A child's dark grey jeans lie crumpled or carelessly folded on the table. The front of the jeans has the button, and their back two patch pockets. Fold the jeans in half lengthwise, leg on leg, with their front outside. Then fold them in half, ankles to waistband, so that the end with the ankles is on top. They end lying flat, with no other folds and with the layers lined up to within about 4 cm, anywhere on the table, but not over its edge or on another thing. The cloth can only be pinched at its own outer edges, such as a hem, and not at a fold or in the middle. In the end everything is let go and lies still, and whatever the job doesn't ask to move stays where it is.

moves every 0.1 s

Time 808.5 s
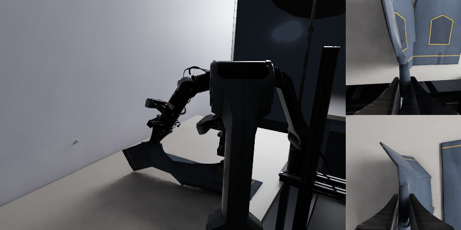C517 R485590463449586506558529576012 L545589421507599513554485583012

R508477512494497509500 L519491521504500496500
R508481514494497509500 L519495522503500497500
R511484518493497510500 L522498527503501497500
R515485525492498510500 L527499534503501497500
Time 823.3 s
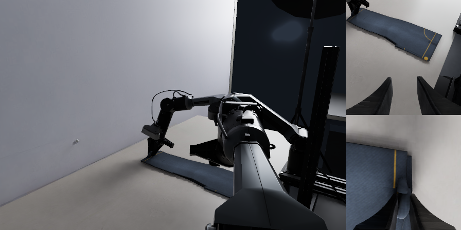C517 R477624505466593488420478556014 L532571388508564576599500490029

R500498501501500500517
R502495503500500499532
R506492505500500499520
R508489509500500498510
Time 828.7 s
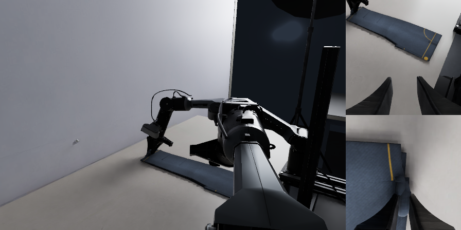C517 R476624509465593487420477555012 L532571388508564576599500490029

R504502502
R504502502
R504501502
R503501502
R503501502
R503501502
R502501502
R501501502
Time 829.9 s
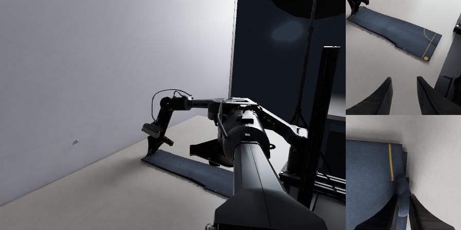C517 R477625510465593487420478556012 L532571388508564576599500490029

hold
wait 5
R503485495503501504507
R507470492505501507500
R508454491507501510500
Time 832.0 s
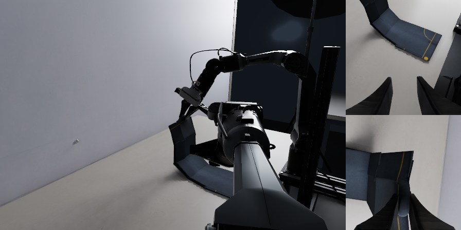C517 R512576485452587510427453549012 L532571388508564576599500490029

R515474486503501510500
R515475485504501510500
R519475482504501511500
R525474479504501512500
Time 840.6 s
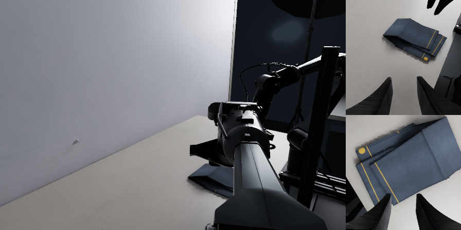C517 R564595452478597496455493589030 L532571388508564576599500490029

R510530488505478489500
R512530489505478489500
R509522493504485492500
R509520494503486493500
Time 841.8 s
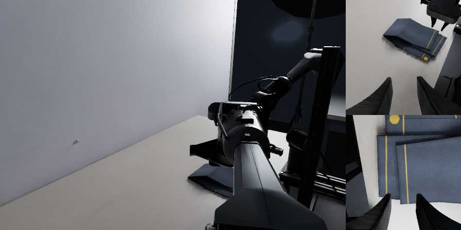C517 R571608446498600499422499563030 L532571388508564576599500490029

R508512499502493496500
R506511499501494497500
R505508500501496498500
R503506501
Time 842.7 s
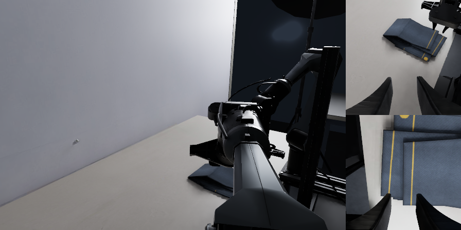C517 R573611446501600500419501558030 L532571388508564576599500490029

hold
hold
hold
hold
R500503500500500500495
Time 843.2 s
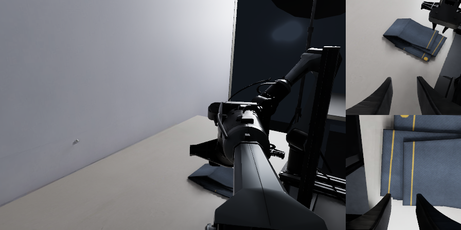C517 R573612446502600500418501558029 L532571388508564576599500490029

R499505501500500500495
R499508501
R498508501
R498509501
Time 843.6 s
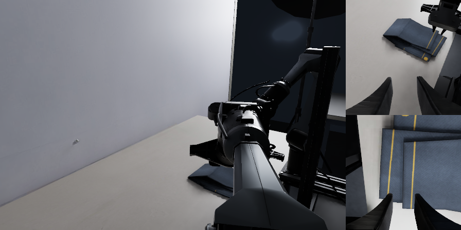C517 R573614446502600500418501557026 L532571388508564576599500490029

R497509501
R498506501
R498506501
R499507502
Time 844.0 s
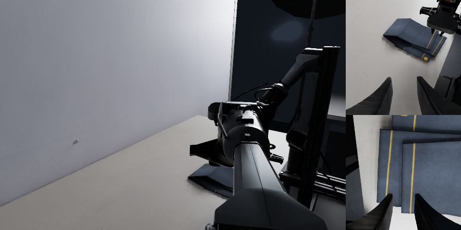C517 R572616446502600500418501557026 L532571388508564576599500490029

R498508502
R498509502
R498506501
R499506501
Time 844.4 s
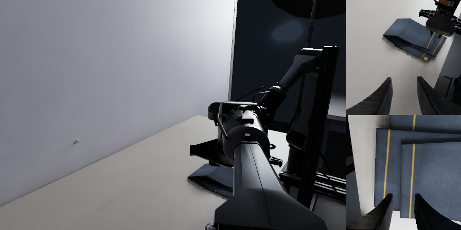C517 R572619446502600500418501557026 L532571388508564576599500490029

R499507501
R499506501
R500507501
R500507502
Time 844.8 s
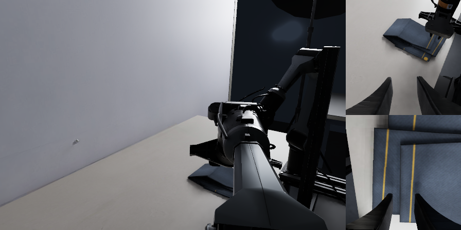C517 R572621446502600500418501557026 L532571388508564576599500490029

R500506502
R499507501
R499508501
R499506501
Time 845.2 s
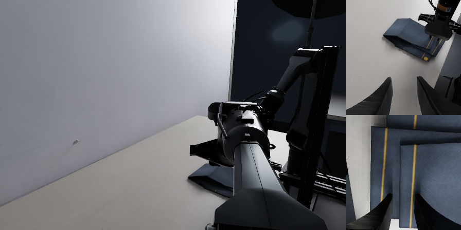C517 R572623446501600500418501557026 L532571388508564576599500490029

R500503501
R500500500500500500500
hold
R500499500
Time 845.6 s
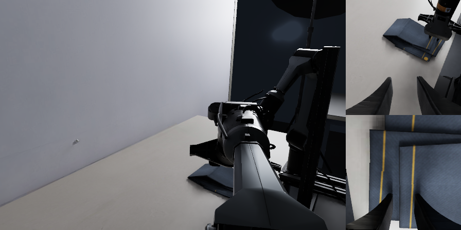C517 R571623446501600500418501557026 L532571388508564576599500490029

R500498500
hold
R500498500500500500490
R500497500500500500490
R500497500500500500478
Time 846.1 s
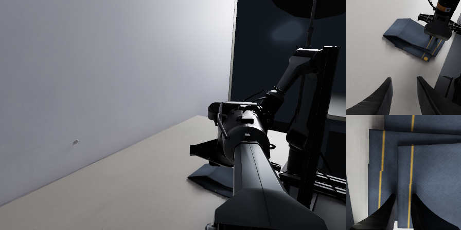C517 R571623446500600500418500557014 L532571388508564576599500490029

R500498500500500500482
R500498499500500500489
R499498499500500500489
R499498500500501501489
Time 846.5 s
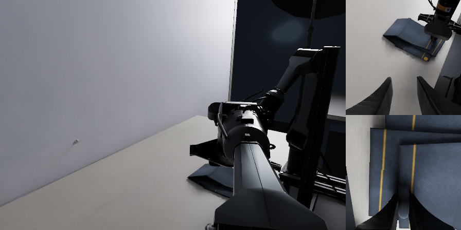C517 R571623446501600500418501557011 L532571388508564576599500490029

R499498500
hold
hold
hold
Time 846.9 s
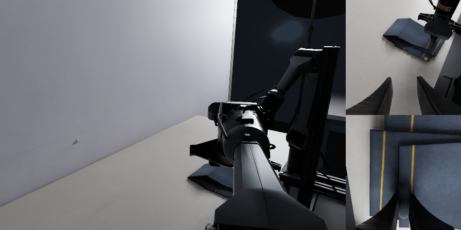C517 R571623446500600500418500557011 L532571388508564576599500490029

hold
R502490496
R504480492500501499490
R506485486500503499490
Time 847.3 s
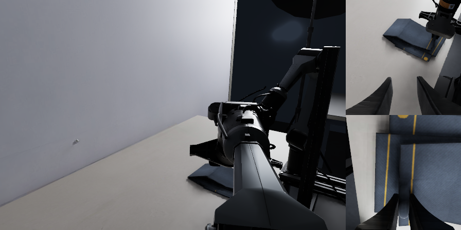C517 R572619445500600500418500557011 L532571388508564576599500490029

R508495482500506499490
R507502486500505499490
R504508492500504500490
R502513496
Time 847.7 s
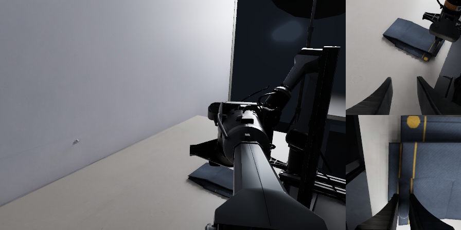C517 R573619441500600501421500561011 L532571388508564576599500490029

R502514498
R502511499500500499514
R501507500500500499506
R502505501
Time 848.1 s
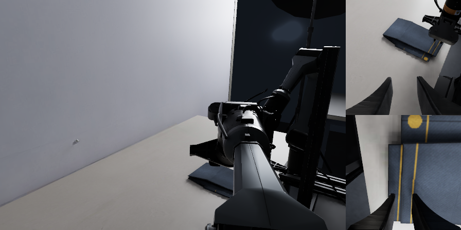C517 R573621440501600501421500561019 L532571388508564576599500490029

R502504501
R502504500
R502504500
R502503500
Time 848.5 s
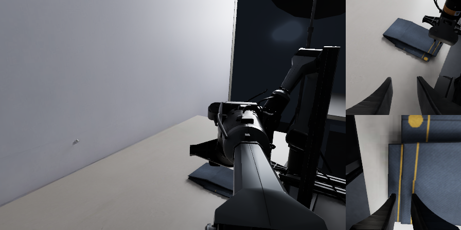C517 R574622440501600501421500561017 L532571388508564576599500490029

R501502500500500500513
R501501500500500500513
R500500500500500500507
hold
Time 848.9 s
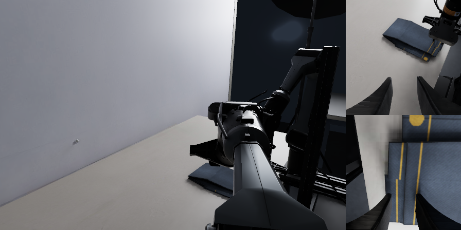C517 R574622440501600501421500561029 L532571388508564576599500490029

hold
hold
R500491500
R500482500
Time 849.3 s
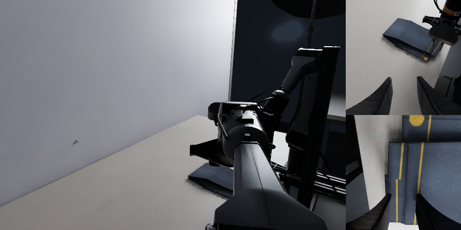C517 R574621440501600501421500561029 L532571388508564576599500490029

R499483499
R499488499
R499494499
R498495499
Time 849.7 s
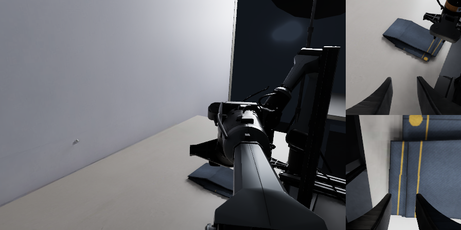C517 R574619441501600501421500561029 L532571388508564576599500490029

R497495499
R498496499
R499498500
hold
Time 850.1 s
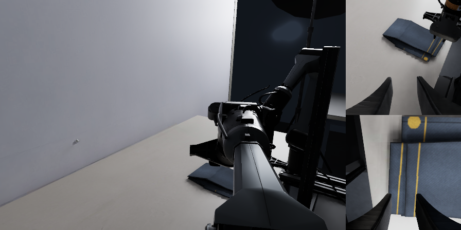C517 R574618440501600501421500561029 L532571388508564576599500490029

hold
hold
R499480501500500500515
R498460502500500500515
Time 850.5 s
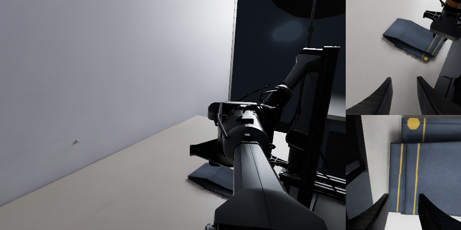C517 R573614440500600501421500561039 L532571388508564576599500490029

R495453505498507504511
R494458508496514507500
R493466511495519509500
R491470511494521510500
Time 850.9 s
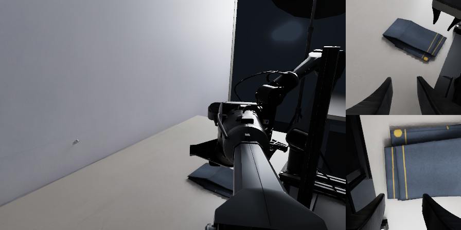C517 R571601442491600497429496571046 L532571388508564576599500490029

R491472512494522510505
R491472513494522510505
R492472514493522511505
R494472515493521511500
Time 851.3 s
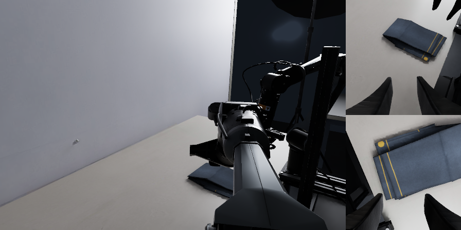C517 R568591446478597494448494585052 L532571388508564576599500490030

R495472515493521511500
R497471515493521511500
R499471515492521511505
R500472515492521512505
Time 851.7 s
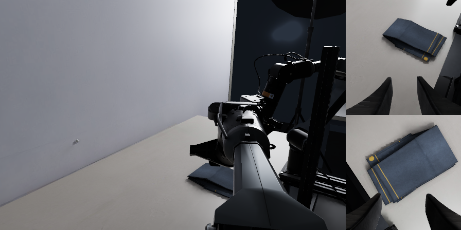C517 R568582451464593493469495595055 L532571388508564576599500490030

R502472515492521512505
R503472515492521512500
R502481511494514508500
R500491506497508504500
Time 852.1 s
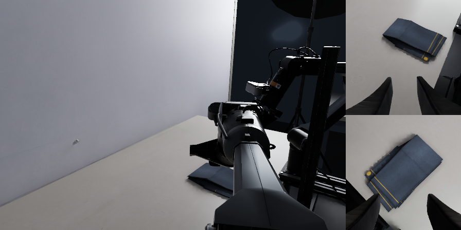C517 R569574455452587495488500599059 L532571388508564576599500490030

R499497502499503502500
hold
hold
hold
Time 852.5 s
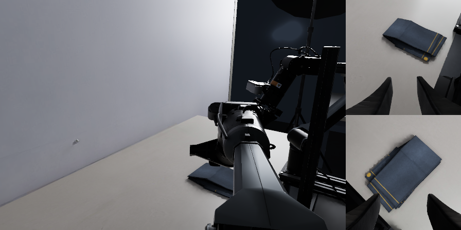C517 R569574455451587495490500599059 L532571388508564576599500490030

hold
hold
hold
hold
hold
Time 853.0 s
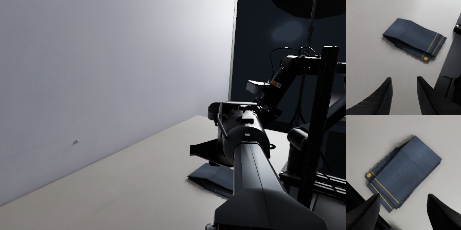C517 R569573455451587495490501600059 L532571388508564576599500490030

hold
hold
hold
hold
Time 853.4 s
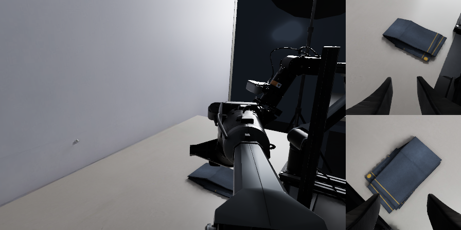C517 R568573455451587495490501600059 L532571388508564576599500490030

hold
hold
hold
hold
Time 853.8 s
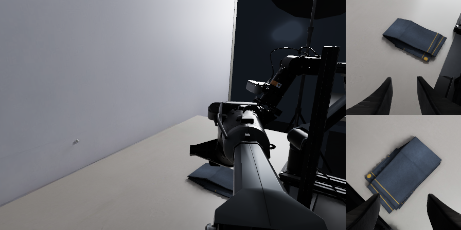C517 R568573455451587495490501600059 L532571388508564576599500490030

done
